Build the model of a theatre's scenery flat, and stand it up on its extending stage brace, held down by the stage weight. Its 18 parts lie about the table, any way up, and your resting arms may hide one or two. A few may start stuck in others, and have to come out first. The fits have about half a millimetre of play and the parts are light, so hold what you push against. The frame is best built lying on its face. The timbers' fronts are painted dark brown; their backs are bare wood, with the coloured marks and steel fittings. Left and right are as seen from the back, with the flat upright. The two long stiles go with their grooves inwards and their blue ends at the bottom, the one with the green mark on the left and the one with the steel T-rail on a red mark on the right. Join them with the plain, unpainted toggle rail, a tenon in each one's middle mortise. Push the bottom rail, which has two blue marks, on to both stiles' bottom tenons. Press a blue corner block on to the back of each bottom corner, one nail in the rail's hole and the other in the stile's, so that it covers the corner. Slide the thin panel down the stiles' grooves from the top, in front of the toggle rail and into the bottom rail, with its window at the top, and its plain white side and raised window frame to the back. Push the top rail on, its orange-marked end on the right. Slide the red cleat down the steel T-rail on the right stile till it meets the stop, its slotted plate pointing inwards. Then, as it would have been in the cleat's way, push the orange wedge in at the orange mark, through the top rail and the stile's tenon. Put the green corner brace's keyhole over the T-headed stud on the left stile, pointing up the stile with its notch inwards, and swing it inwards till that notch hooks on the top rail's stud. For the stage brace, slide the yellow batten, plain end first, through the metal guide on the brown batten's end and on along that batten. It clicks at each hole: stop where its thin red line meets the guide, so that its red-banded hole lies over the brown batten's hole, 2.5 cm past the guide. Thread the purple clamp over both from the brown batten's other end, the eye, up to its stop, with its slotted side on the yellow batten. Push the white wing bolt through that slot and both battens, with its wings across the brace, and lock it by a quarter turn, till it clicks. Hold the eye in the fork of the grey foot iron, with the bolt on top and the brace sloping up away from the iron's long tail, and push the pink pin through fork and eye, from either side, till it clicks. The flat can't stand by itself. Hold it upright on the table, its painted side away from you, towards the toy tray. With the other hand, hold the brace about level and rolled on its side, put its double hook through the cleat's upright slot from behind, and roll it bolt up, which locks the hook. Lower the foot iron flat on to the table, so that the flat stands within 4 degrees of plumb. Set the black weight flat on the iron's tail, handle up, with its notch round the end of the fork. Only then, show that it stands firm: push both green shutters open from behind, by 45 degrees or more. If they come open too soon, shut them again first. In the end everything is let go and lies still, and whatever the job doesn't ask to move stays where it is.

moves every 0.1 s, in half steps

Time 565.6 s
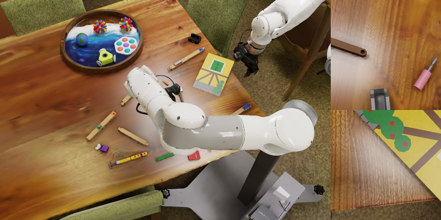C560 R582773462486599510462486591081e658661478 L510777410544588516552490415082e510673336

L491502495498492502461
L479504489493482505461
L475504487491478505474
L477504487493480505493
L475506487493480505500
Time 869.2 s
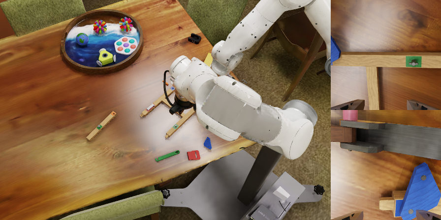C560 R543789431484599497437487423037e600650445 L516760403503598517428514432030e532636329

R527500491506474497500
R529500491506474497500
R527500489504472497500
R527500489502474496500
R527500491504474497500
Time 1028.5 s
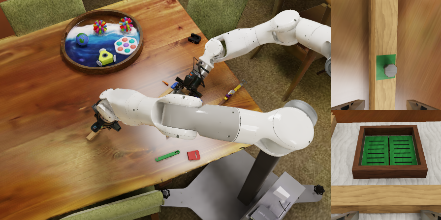C560 R510799432442553439427499568043e620717471 L431790405468591525428459556030e509677348

L496516503
L494512501
L493510505
L494510501
L496506503
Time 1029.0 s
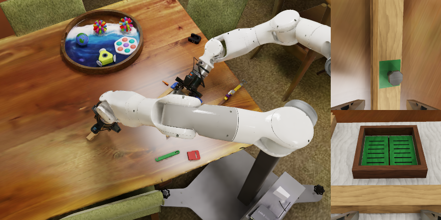C560 R510799432442553439427499568043e620717471 L430794405468591525428460556030e509681350

L496504502
L498504504
L496506502
L496506503
L496506502
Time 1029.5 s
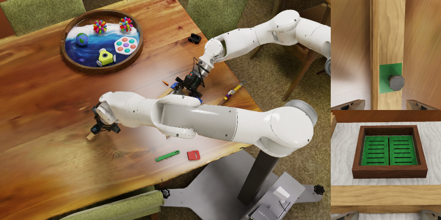C560 R510799432442553439427499568043e620717471 L429795405468591525428459556030e509683351

L498504504
L498504502
L496504503
L496506502
L496506502
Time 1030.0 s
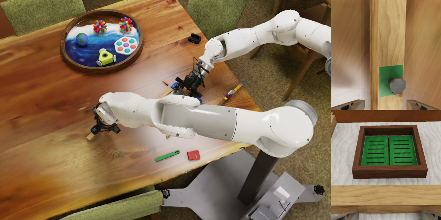C560 R510799432442553439427499568043e620717471 L429797406468591525428459556030e509684352

L496504502
L498504504
L498506504
L498506502
L498504502
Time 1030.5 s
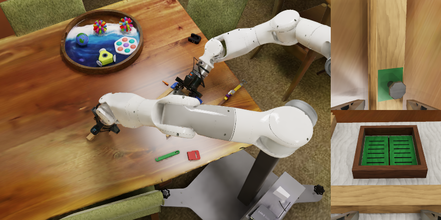C560 R510799432442553439427499568043e620717471 L428798406468591525428459556030e509686353

L498504502
L498506502
L496506502
L498506502
L498506502
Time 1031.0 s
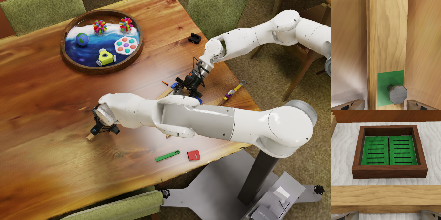C560 R510799432442553439427499568043e620717471 L428800407468591525428459556030e509688354

L498504502
hold
hold
hold
hold
L500500500500502500471
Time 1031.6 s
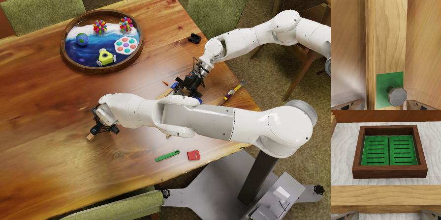C560 R510799432442553439427499568043e620717471 L428800407468591526428459556026e509689354

L500500500500502500471
L500500498500500502479
L498500498500500502479
L500500498500500500479
hold
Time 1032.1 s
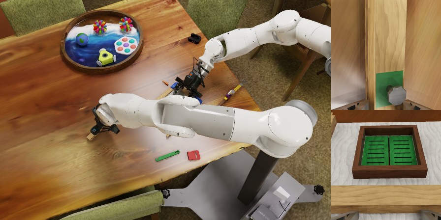C560 R510799432442553439427499568043e620717471 L428800407468591526429459557022e509688354

hold
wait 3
L506472499500496500490
L512444499500492498490
L519454506500486496490
L528486501499482494490
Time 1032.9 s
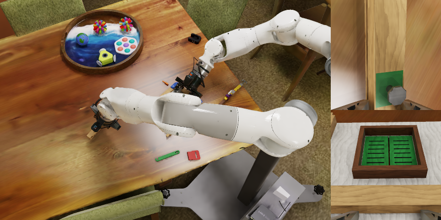C560 R510799432442553439427499568043e620717471 L430793406467592522423460550022e509680351

L536502500499482494490
L532498504501480494490
L531498508501480494490
L529496508500480496490
L531496510500480496490
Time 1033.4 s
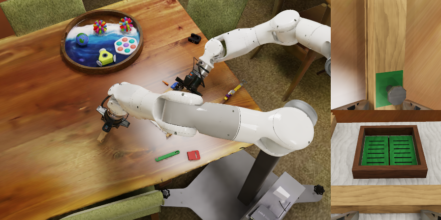C560 R510799432442553439427499568043e620717471 L437793405467593514413464535023e510677350

L531496510500480496490
L531496508502480496490
L531496510502480498490
L531498508500478498490
L531496510500480496490
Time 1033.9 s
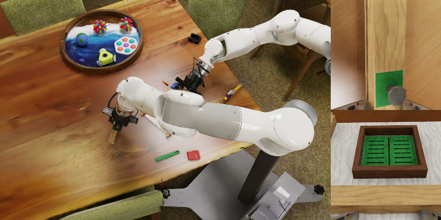C560 R510799432442553439427499568043e620717471 L445794404467594506407467516023e510675349

L529496510502480498490
L529496510502480498490
L533498508500480498490
L529496510500478500490
L531498510500480498490
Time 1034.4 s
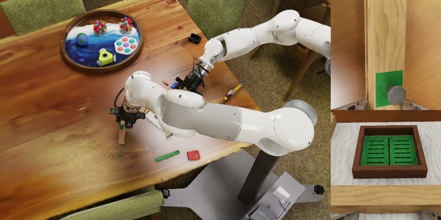C560 R510799432442553439427499568043e620717471 L452793404467595499406467497023e510674349

L532500506500480498490
L530500506500478500490
L534502506500480500490e506488521
L533500508502480500490e507480527
L526496501500480502490
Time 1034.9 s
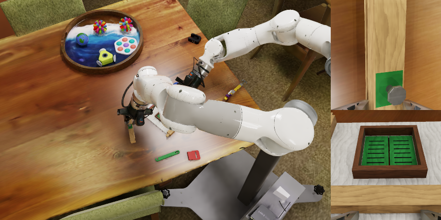C560 R510799432442553439427499568043e620717471 L459793404468594492408467478023e511673352

L526498499498480502490
L530500506500480500490
L533502508500480500490e512482538
L532500504498478502490e515474544
L524494501497480506490
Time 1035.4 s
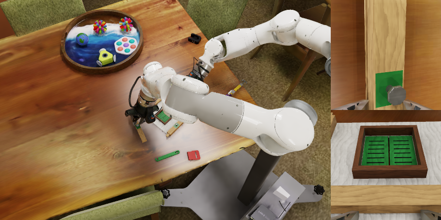C560 R510799432442553439427499568043e620717471 L467793404470594484415466461023e512671358

L524498499498480504490
L528500501498480502490
L528500503500480504490e516486534
L516500502500488502490e513486528
L512496499498490504490
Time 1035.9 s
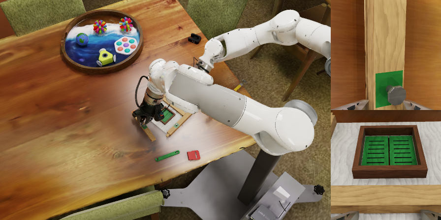C560 R510799432442553439427499568043e620717471 L473793403471593478423463448022e515669364

L516498500500484504490
L518498504500488504490
L516498504500490504490
L518500504500488502490
L518500502500488502490
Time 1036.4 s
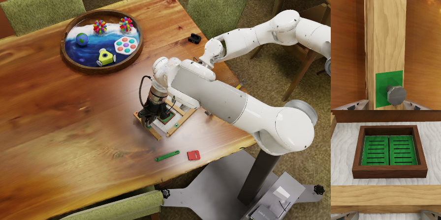C560 R510799432442553439427499568043e620717471 L477793403471592474431461439022e516668368

L510500503500492502490
L508502503500494502490
L507502505
L507502505500496502490
L507504505500496500490
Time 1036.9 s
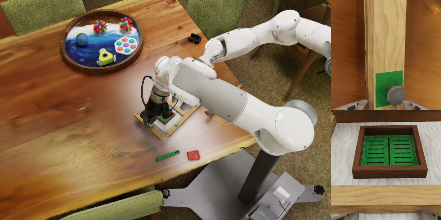C560 R510799432442553439427499568043e620717471 L479793402471591471435459436023e517668370

L507506505500496500490
L505506505
L505506507502498500490
L505506505
L503506504500498500490
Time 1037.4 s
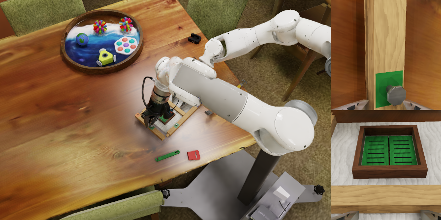C560 R510799432442553439427499568043e620717471 L480794403471591471436459435023e517669370

L503508504
L501508506
L501506506
L501508506
L501508506
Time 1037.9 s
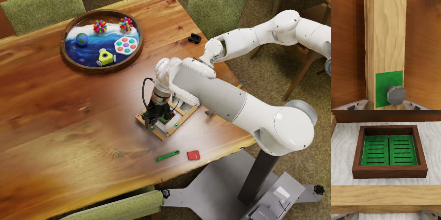C560 R510799432442553439427499568043e620717471 L480797402472591470437459434023e517671371

L503508506
L501506508
L501508508
L501508508
L501508506
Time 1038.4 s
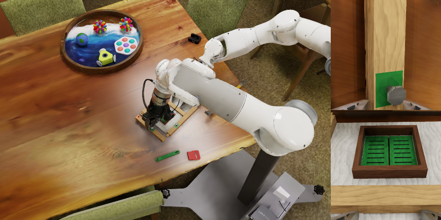C560 R510799432442553439427499568043e620717471 L480798402472591470437459434023e517672372

L501506508
L501504508
L501502508
L501502506
L501502506
L501500506
